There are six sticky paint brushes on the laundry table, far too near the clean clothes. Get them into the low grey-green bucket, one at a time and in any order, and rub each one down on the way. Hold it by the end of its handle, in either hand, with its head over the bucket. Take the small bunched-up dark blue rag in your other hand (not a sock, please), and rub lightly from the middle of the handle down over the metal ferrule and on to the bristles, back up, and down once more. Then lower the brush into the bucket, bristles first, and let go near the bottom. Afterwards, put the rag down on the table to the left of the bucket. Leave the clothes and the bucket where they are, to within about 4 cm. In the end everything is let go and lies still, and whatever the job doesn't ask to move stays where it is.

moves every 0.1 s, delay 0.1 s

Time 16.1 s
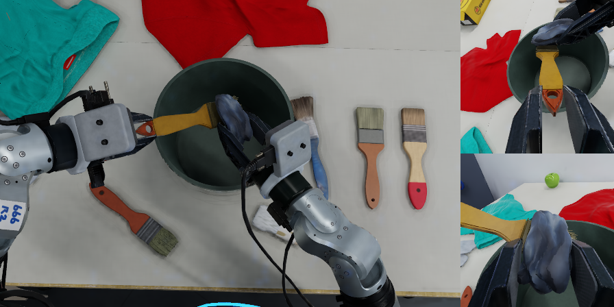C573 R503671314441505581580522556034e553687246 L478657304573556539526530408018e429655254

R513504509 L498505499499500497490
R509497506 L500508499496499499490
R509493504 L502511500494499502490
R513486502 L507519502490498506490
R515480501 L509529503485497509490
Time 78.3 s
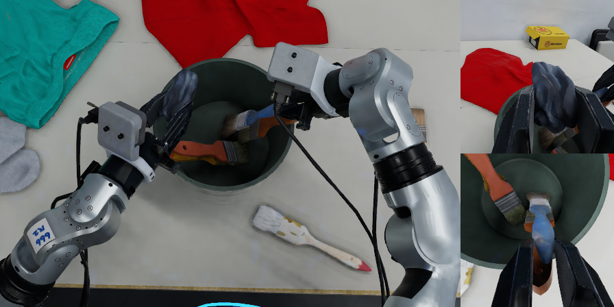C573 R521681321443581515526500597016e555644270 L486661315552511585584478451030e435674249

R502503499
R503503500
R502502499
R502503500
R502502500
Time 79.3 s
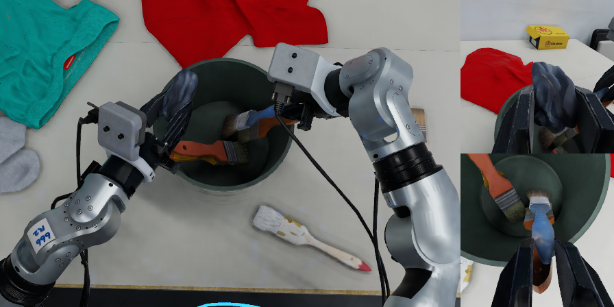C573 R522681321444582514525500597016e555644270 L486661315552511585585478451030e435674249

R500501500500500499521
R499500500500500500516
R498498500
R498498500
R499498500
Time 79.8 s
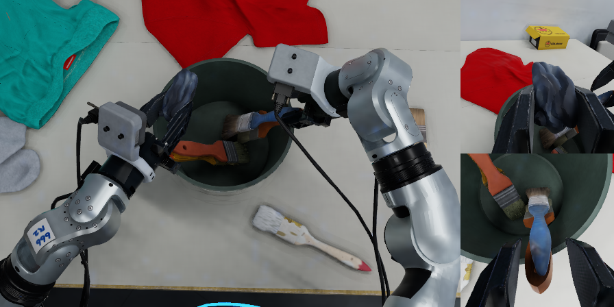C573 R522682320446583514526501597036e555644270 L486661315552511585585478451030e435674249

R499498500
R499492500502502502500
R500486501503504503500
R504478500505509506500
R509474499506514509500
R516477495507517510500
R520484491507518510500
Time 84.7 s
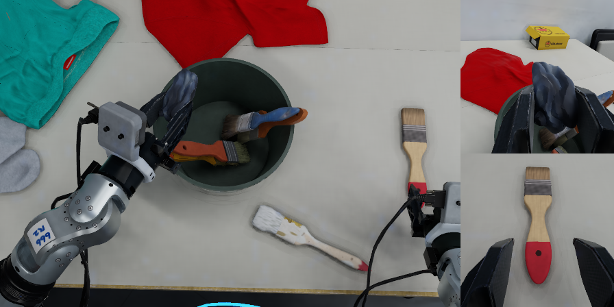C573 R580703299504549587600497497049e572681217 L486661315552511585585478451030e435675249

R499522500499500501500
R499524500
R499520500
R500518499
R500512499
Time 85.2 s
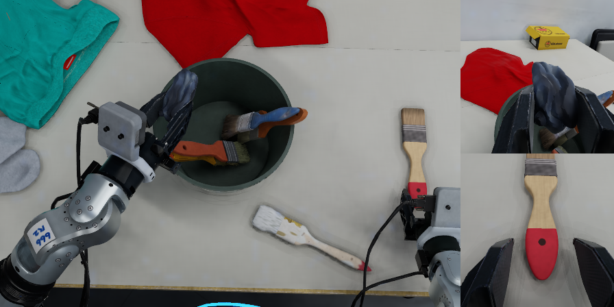C573 R579711299503549587600497498049e570682216 L486661315552511585585478451030e435675249

R499509500
R499505500500500501460
R499503500500500501460
R499501500500500501466
R499501500500501501472
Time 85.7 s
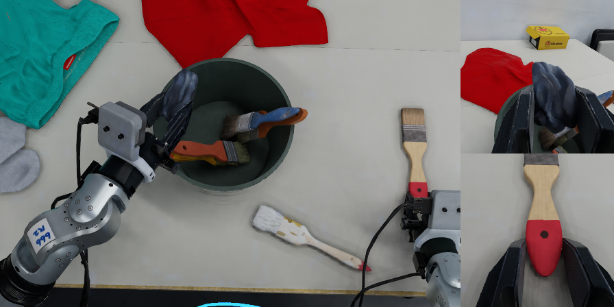C573 R580714299503549587600497498028e569683216 L486661315552511585585478451030e435675249

R499501500500500501472
R499501500500500501472
R496496501500499500490 L501499500
R493491502500497500490 L502498499
R485479504501493499490 L505495498
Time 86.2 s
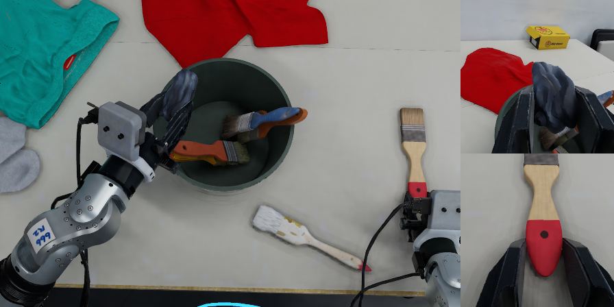C573 R579714299502549587600498499028e570683216 L486661315551511585585478452030e435674249

R480468507503490498490 L509493496
R482470507503491498490 L509494496
R482470506502490497490 L510495496
R481467506502489497490 L511494496500500499490
R479462506503487496490 L512493495
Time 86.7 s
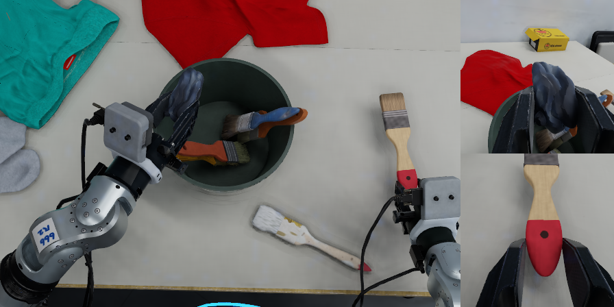C573 R571703302492548587599494512028e573680219 L489659314551511586585478452030e436674251

R484474504502491498490 L509496496
R485474503502490498490 L509496496
R483470504502487497490 L511496496
R482465505502486496490 L513495496
R480466504502485495490 L513495495
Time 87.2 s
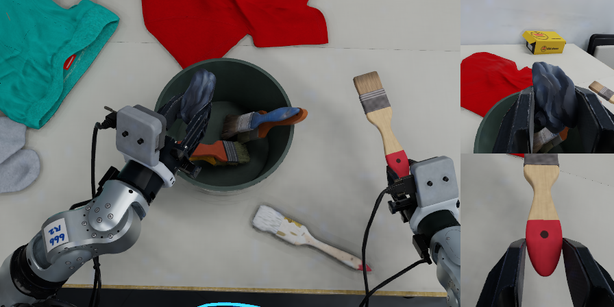C573 R564689305478546586594488530028e578674224 L493656313550510586585478453030e439674254

R479466504501484495490 L514495495
R484473503501487496490 L512496496
R482475502500486495490 L513497496
R480473501500483494490 L514497495
R486479501500487495490 L511497496
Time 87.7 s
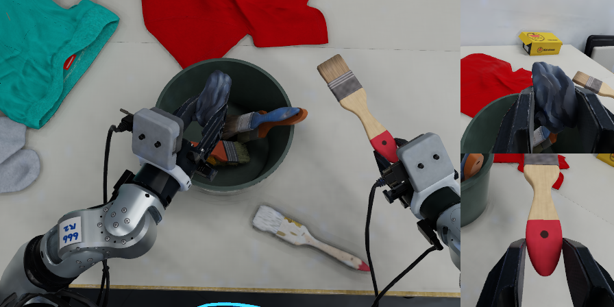C573 R555675307462547580583479552028e582665232 L498654311550510586585477453030e442674258

R485482500500487496490 L511497496
R480478501500484495490 L512497496501501501490
R475473501501481492490 L516495494
R474479499500480492490 L515495495
R473485498499481491490 L515494495
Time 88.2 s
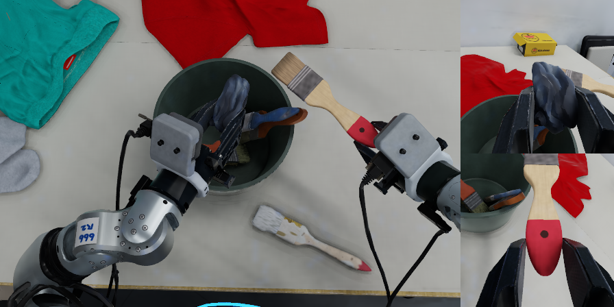C573 R544665307446551567563471572028e583653240 L503652309551509586585478452030e447673261

R472488498499481491490 L515496495
R469492496498481491490 L514496494
R470495496498482491490 L513496494
R480498498498489494490 L509497496
R486499500499492495490 L508498496
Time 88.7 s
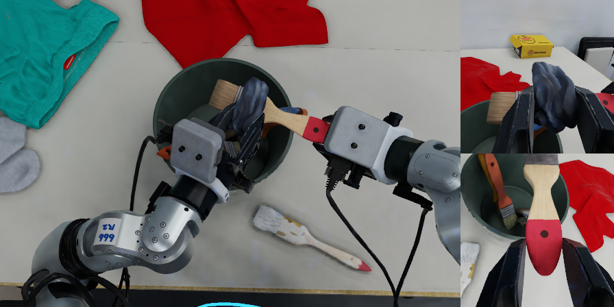C573 R529659305435560547533466588028e579645250 L508650307551509586585478452030e452672265

R485498500499493496490 L507497497
R489495501501495498490 L511502497
R497496503 L512507498
R502495504 L511509500
R501494504 L507507501
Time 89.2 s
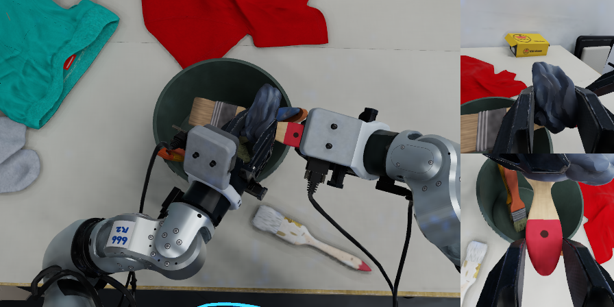C573 R524660304434565539522467592028e577644253 L512650305552509585584478451030e455673266

R501494504 L506506502
R502494504 L506506502
R501494503 L506507502
R500495502 L505506502
R500496502 L505506502
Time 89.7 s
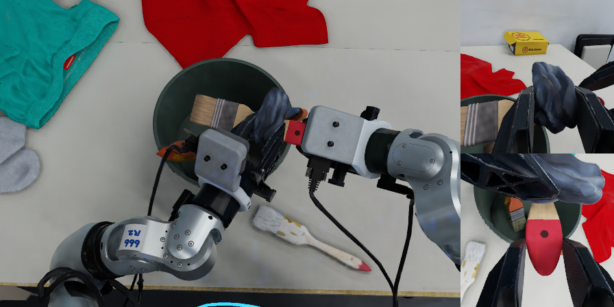C573 R524660304434564540523467591028e577644254 L514653305551509585585478451030e457675265

R500498501 L506506502
L504505501
L503503501
L502503500
L502503500
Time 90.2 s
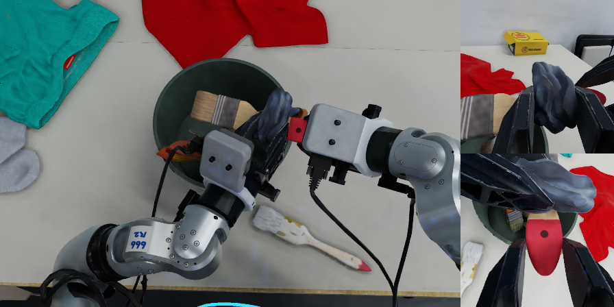C573 R525659305435564541524466591028e577644254 L515654306551509586585478452030e457676264

L502502500
L502502500
L502502500
L501502500
hold
L497502501
R499499500501499502490 L494502502
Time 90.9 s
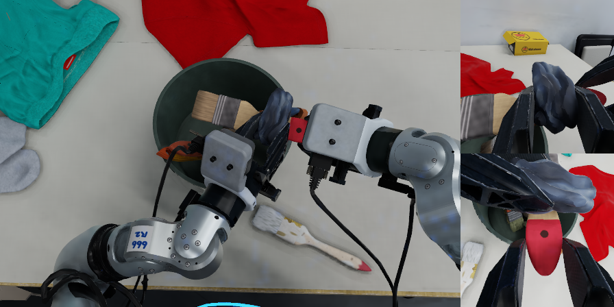C573 R525659305435564541525466591028e577644254 L515654306551509585585478452030e457676264

R499499500501499503490 L485504504
R499498500501498503490 L476506507
R500498500501499503490 L469509509
R500498500501499503490 L468510510
R501498500501499503490 L467511511
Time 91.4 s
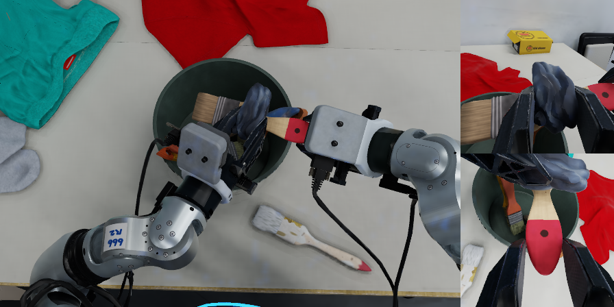C573 R524660305432561540524466591028e577645253 L507657309552510585585479451030e449676260

L467509512
R502500501500500503490 L469508513
R501502500 L473506511
R502503500500500503490 L481502508
R502503500 L486500506
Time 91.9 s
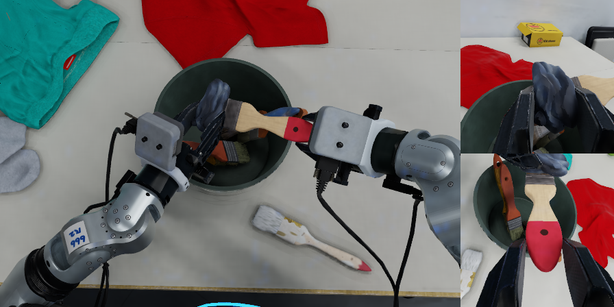C573 R524658305429557540523465591028e578646252 L496664313552512584584478451030e440677252

R502503500500500502490 L497496503
R501502500499500502490 L502494500
R501503500499500503490 L512492496
R501503500499499503490 L520490492
R501503500499499503490 L529487488
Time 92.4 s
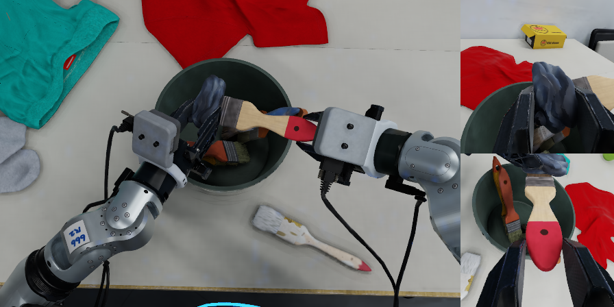C573 R524658305427554541524465590028e578647251 L496664314551510586585478452030e441677253

R501503500 L532487486
R500504499499499503490 L533487485
R500504498499499503490 L533488485
R500503499499499503490 L529489486
R500502499499499503490 L526490488
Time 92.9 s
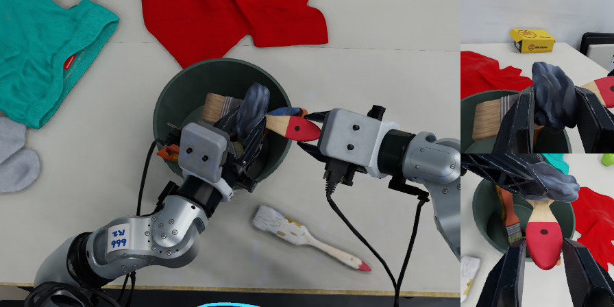C573 R524658305424551540524465590028e579649250 L510658309550509586585478452030e452677260

R499502499499499503490 L518494491
R499502498499498503490 L512496494
R499502499500498503490 L502501498
R499501498500498503490 L496502500
R498501498500498503490 L487505503
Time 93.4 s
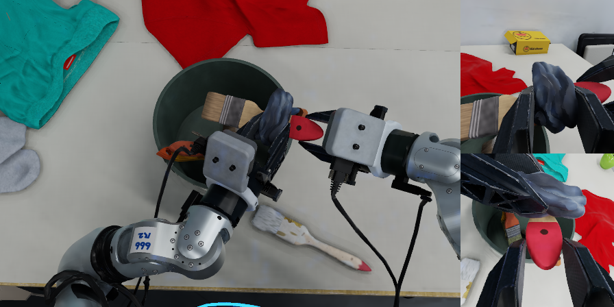C573 R525659306422549540525466591028e579650250 L516656306550509586585479452030e458677263

R498499499501498503490 L479508507
R499499499501498503490 L472512510
R499498500501499504490 L469513511
R499498500501499504490 L467514513
R500500500501499503490 L469514514
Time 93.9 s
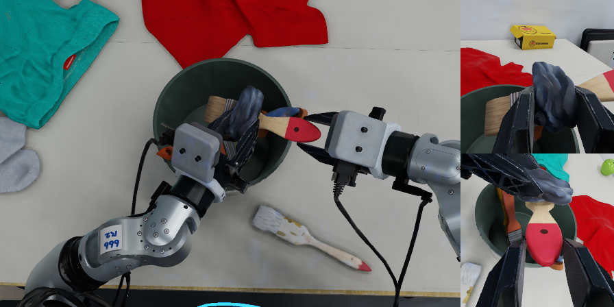C573 R524659305419545538524466591028e579652249 L506662310552511585585479451030e448678257

R502502501 L471513514
R502503501500500502490 L475510512
R502504501499500503490 L482504509
R502504501 L487500506
R500507503497501500490 L491494503
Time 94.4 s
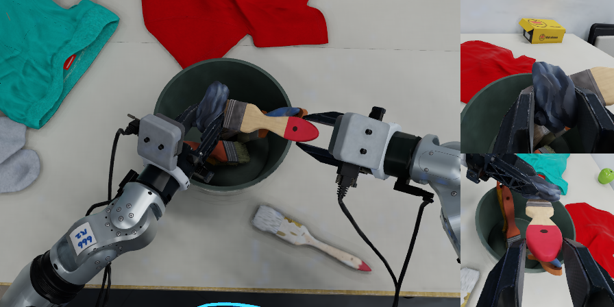C573 R524658305417541538524465591028e579653249 L496669315552512585584478451030e440678250

R499510506495501497490 L492491501
R496520513490502492490 L489485499
R495530519486503488490 L487481497
R494539523482505484490 L485475496
R496543525480506482490 L484474495
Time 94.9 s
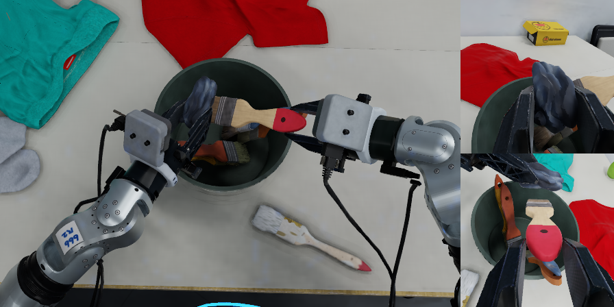C573 R520661309419548533521471593028e575651255 L492666315551512585585479452030e438677249

R501534517485506487490 L489479496
R503532515486506487490 L495485497
R501529513487505488490 L498491499
R499528515488504487490 L498492500
R505522510492504491490 L498492500
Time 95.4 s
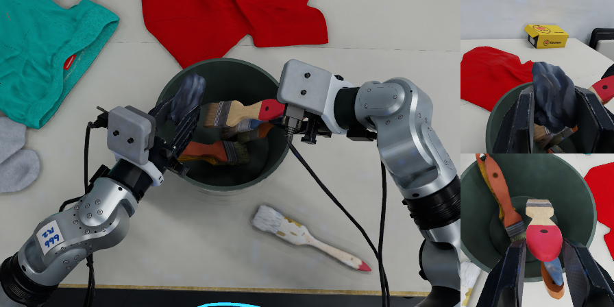C573 R517672317429566524522487597028e565648265 L489662314552512585585478452030e435674249

R505519508493504492490 L498492500
R503516507494503492490 L499493499
R501515507494502492490 L500495500
R503514507495502493490 L500497500
R503513506495502493490
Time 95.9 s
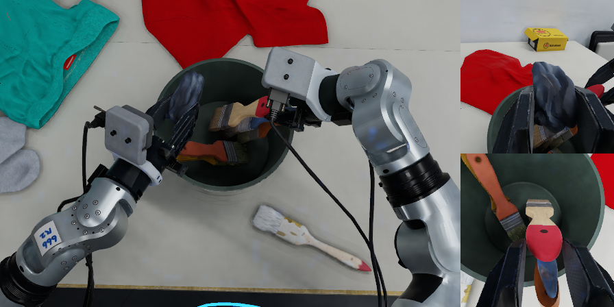C573 R516677320436574520524495597028e558646269 L488661314551510585585479451030e435674249

R504511505496502494490
R504511505496502494490
R503511504496502493490
R503509503497502494490
R506507502498502495490
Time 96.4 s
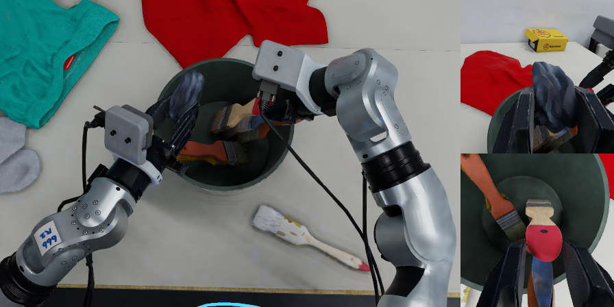C573 R515680322440578516525499597028e552645271 L488660314551509585585479451030e435674249

R506505501499501497490
R504504500499500497490
R503503500
R503504500500501497490
R503503500
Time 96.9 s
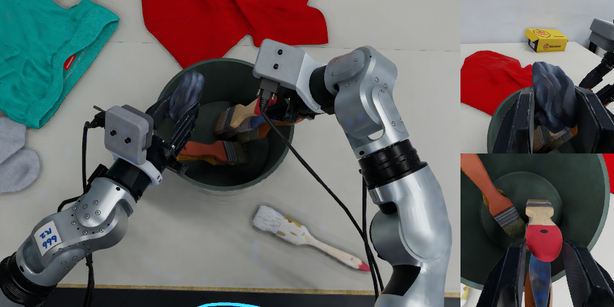C573 R516681322441579515525500597028e551645271 L488660314551509585585479451030e435674249

R502502500
R503502500
R503502500
R502502500
R501502500
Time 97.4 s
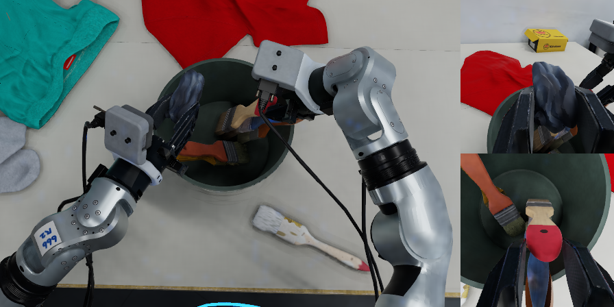C573 R516681322442580516525500597028e551645271 L488660314551509585585479451030e435674249

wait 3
R500501500500500500519
R500501500500500500519
R500500500500500500515
R499498500
R499498500
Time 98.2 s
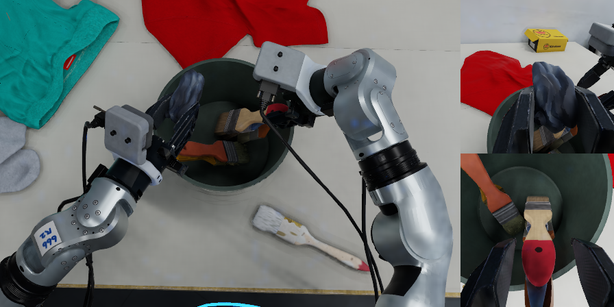C573 R517682322443580516526500596045e552645271 L488660314551509585585479451030e435674249

R499498500
R499498500
R500493498
R500488496501500502500
R502479488503502505500
R502472481504502508500
R506475472504502510500
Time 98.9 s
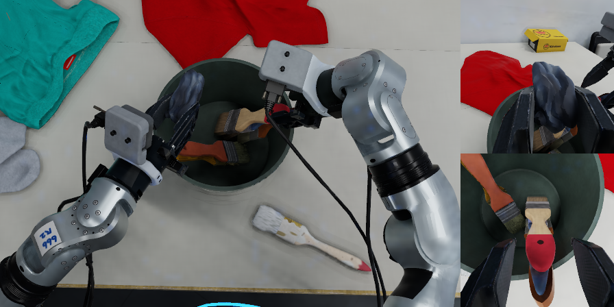C573 R519677320442579519528497596045e556645269 L488660314551509585585479451030e435674249

R507481467504502511500
R512491465504502511492
R514496465504501511492
R512498471504501509500
R512501474504501509500
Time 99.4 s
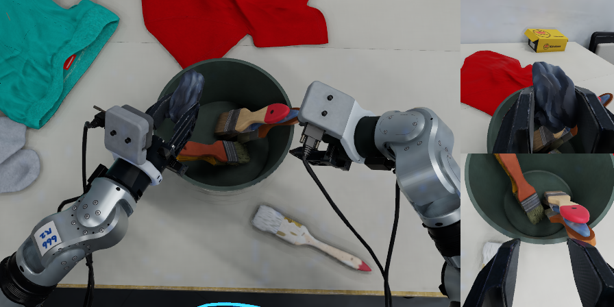C573 R526675306434570527534497594038e573650258 L488660314551509585585479451030e435674249

R515506474504501508500
R513505480504501507500
R512504481505500507500
R515509480505501507500
R512506486504501505500
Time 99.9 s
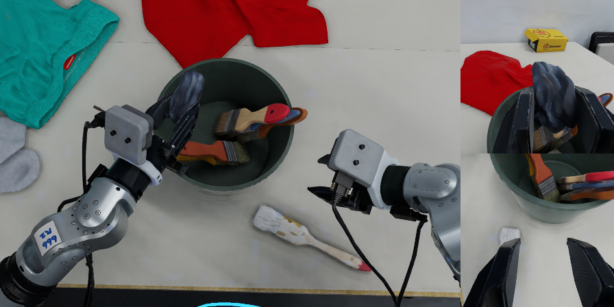C573 R532681295429563530538498593038e581656243 L488660314551509585585479451030e435674249

R510502488506500505500
R515509485504501505500
R521519478502502505500
R521515480505502505500
R516509486506502504500
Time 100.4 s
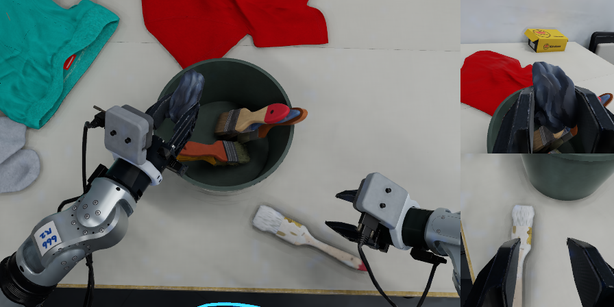C573 R539689285425558533540500591038e584660227 L488660314551509585585479451030e435674249

R517511487505502504500
R518515485503501503500
R519518483502502503500
R516514486502501502500
R513512488501501502500
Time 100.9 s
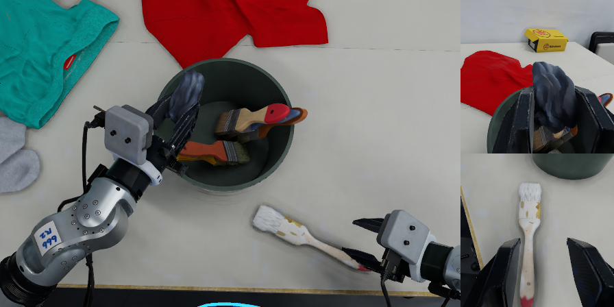C573 R546696278423552537543499590038e583664215 L488660314551509585585479451030e435674249

R512511489
R510510489500502501500
R508509490
R507507492
R507507492499501501500
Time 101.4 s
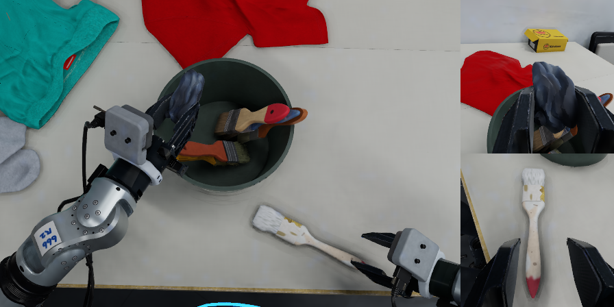C573 R549700275423550539544498590038e581666210 L488660314551509585585479451030e435674249

R507507492
R506508491
R505507492499501501500
R504505493
R503503495
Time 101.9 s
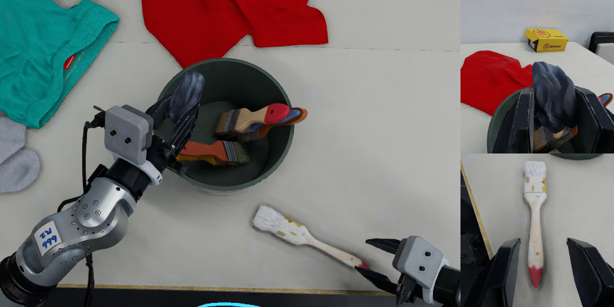C573 R551702273422549540544497590038e580667209 L488660314551509585585479451030e435674249

R502502495
R501502495
R501502495
R501502495
R501501497
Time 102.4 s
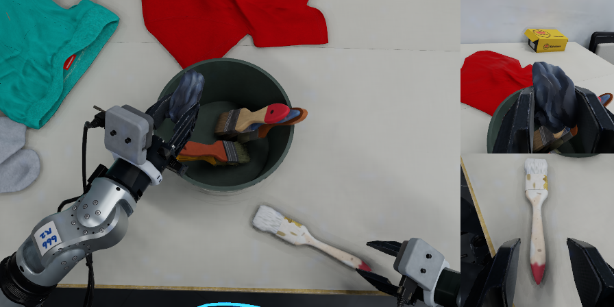C573 R552702272422549539545498590038e580667208 L488660314551509585585479451030e435674249

hold
hold
hold
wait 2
R500508500
R500516499499500501500
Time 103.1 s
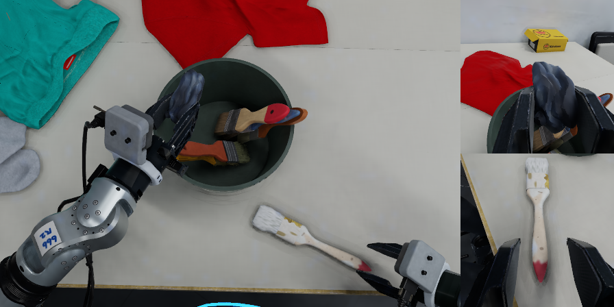C573 R552702272422549540545499589038e580667208 L488660314551509585585479451030e435674249

R500523498
R500525498499498500500
R499522498
R499519498
R499514497
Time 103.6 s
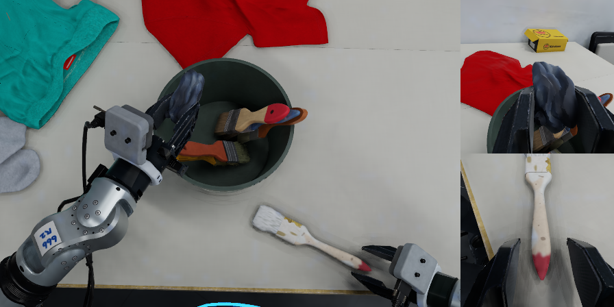C573 R552710272421547540545500589038e578671209 L488660314551509585585479451030e435674249

R500509499
R500505499499499499462
R499503499499499499462
R499503499499499499477
R499502499499499499487
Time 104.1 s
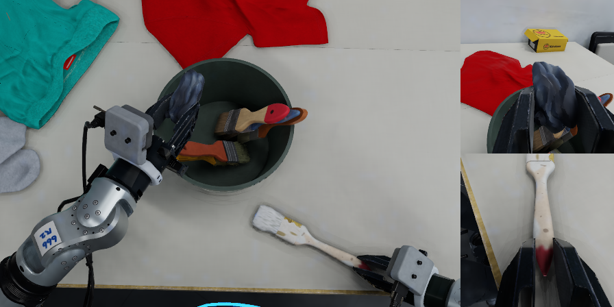C573 R552713271421548539544500590014e577672210 L488660314551509585585479451030e435674249

R499502499499499499487
R499502499499499499487
R499496498500498499490 L501500500
R500491497500498499490 L502499499
R499477495502495500490 L506497498
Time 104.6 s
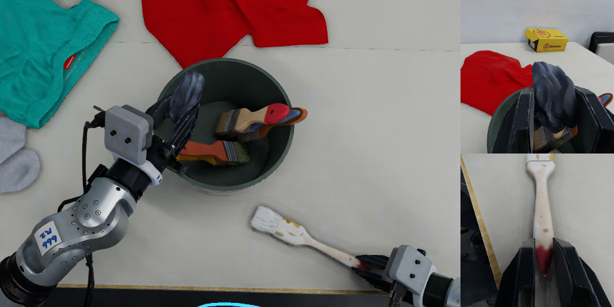C573 R551713271421548538543500590014e577672210 L488660314551510585585478452030e435674249

R498464495503492501490 L510495497501501500490
R497468499504494501490 L510496497
R495466502505494501490 L510496497
R494462503505493501490 L512494496501501500490
R493458503505491500490 L514494495
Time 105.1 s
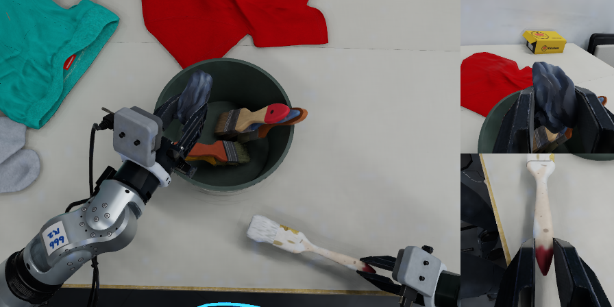C573 R550701269418549531533497594014e580666209 L492659313551508586585479451030e437674251

R491458507506492500490 L515494495
R489459512506492499490 L517493495501502501490
R488460515507493499490 L517494495
R486464518506494499490 L516495495
R484467522506496498490e506477525 L517494494
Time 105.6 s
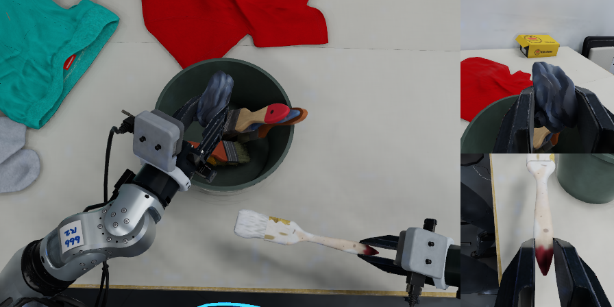C573 R546684274416550523520488597014e584658216 L498655311552507585584479450030e441674256

R484470523505497498490e504475526 L517494494
R484474524505498498490 L516495494
R484475528505500498490 L515495495500501501490
R490485520502501498490 L511496496
R492489519501503498490 L510496496
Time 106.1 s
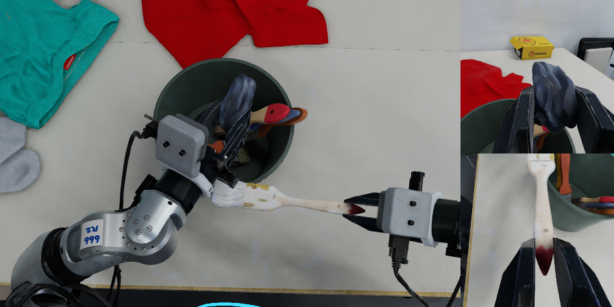C573 R539671285418553523512477597014e586649228 L504652309553507585584479449030e446673261

R490488522502503497490 L511496495500501502490
R487481528504504495490 L514494494
R488484529502505493490 L513494494
R489485530501508492490 L513494493499502501490
R490484529502508491490 L512494493
